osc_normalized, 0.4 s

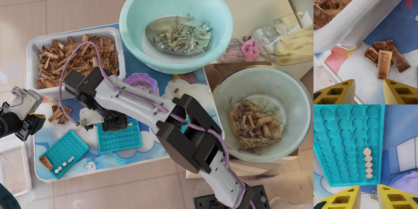R 290 47 68, 2 -12 -99, 100 1 2, 18. L 351 287 76, 48 -42 -77, -72 -69 -8, 31. Camera -1 -12 857, 38 -7 -92, -18 -98 0

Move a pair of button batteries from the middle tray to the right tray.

[0.014, 0.035, -0.041, 0.003, -0.003, -0.003, 0.62, 0.007, 0.008, -0.011, 0.010, 0.014, -0.120, 0.35]
